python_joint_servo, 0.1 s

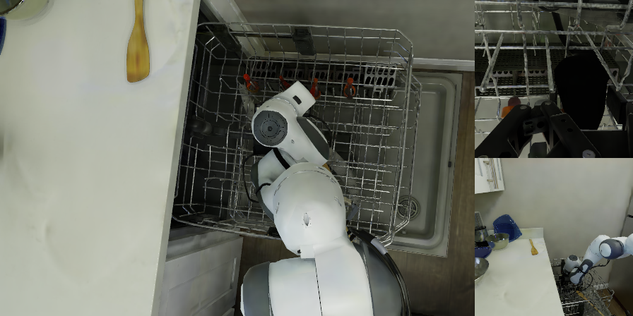R joints 7 73 6 -81 -35 173 47, 701 190 -336, 32 6 -94, 5 100 8, 55. Camera 455 0 856, 8 25 -96, 3 -97 -25
arm.servo_j([0.126, 1.276, 0.100, -1.416, -0.603, 3.023, 0.812])
arm.gripper.move(0.055)

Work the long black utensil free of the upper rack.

arm.servo_j([0.124, 1.281, 0.106, -1.406, -0.598, 3.002, 0.810])
arm.gripper.move(0.014)
